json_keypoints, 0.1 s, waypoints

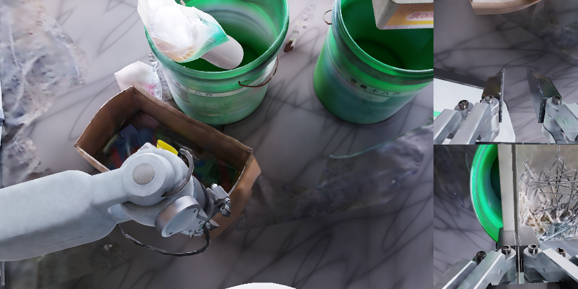R 497 -541 452, 5 -1 -100, 98 -20 6, 2. L 243 -69 323, -5 -29 -96, 45 -86 23, 24. Camera 103 -26 1188, 31 -7 -95, -24 -97 0
{"right": {"points": [490.4, -539.8, 571.6, 486.2, -538.6, 451.2, 507.7, -543.0, 452.4]}, "left": {"points": [249.0, -34.5, 437.8, 252.8, -87.7, 328.1, 233.0, -49.9, 317.9]}}

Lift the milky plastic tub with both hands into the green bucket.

{"right": {"points": [494.9, -546.5, 573.4, 493.0, -545.6, 453.0, 512.5, -549.7, 454.3]}, "left": {"points": [249.2, -35.0, 438.0, 252.8, -88.1, 328.2, 233.0, -50.2, 318.0]}}
